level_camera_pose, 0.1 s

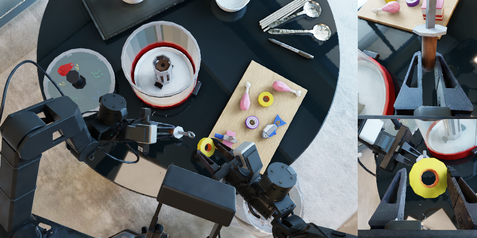R 70 758 55, -66 34 67, 75 37 55, 44. L -21 857 108, 92 39 3, -6 22 -97, 15. Camera 960, 0 99 16, 100 0 0
R517689264434534567575537555044 L495714277592539503494522403015

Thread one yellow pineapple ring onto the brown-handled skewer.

R514688270434534567574538555039 L495714277592539504494522403000
